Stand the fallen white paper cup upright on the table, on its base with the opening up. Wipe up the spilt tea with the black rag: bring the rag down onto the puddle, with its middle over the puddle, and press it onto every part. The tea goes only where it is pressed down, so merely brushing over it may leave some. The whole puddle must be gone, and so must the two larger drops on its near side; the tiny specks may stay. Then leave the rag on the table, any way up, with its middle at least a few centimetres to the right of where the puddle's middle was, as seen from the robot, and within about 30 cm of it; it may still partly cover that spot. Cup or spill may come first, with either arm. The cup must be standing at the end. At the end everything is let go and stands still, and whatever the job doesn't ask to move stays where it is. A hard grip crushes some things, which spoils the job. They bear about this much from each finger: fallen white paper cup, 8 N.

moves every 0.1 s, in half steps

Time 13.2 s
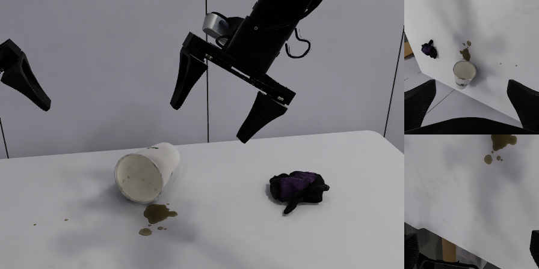C525 R505569398448584482581554521100 L445571398558578524420560498100

R498502502505506495500
R497502505510512490500
R487506516520522484500
R478504526526528481500
R465506540533532480500
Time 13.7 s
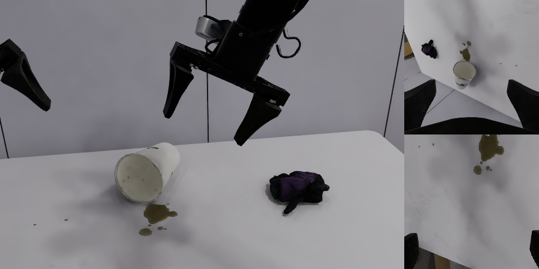C525 R502572400456590495588544516100 L445571398558578524420560498100

R458508549533534478500
R447510559535534478500
R442514568533534478500
R439520571533534480500
R439520571533534480500
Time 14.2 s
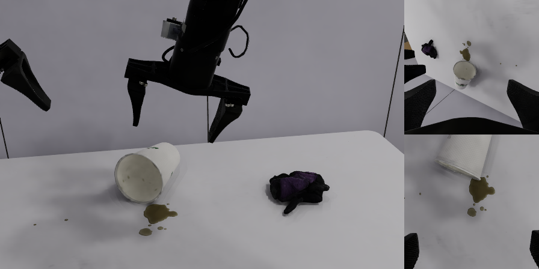C525 R492577411475594521597525503100 L445571398558578524420560498100

R457512551525524487500
R460512549523522486500
R464512548524522484500
R469510541519520485500
R477512534519520485500
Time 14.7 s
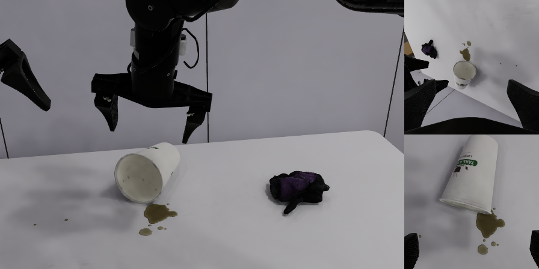C525 R483582420489592538598515491100 L445571398558578524420560498100

R482512531517520485500
R482510529517518487500
R487508524515516489500
R492506519514514491500
R497504516514514491500
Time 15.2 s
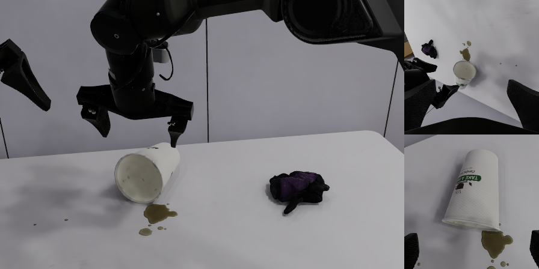C525 R479586425501588547598509482100 L445571398558578524420560498100

R499504514512512490500
R499502514512512490500
R499502514512512490500
R500500512512512492500
R501496506509508494500
